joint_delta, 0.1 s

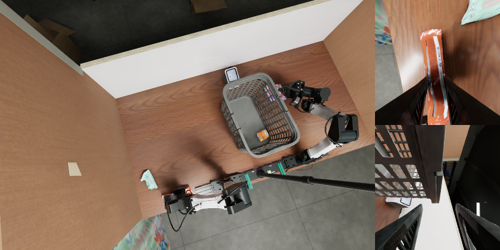R joints -12 108 57 76 -77 -66, 431 -184 276, 43 90 8, -3 -8 100, 57. L joints 89 91 49 -30 7 3, 32 575 50, 14 31 -94, 99 -12 11, 32. Camera 183 463 1190, 21 -7 -97, -29 -96 0

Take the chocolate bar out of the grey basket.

R500500500500500500501 L500502501499501501490
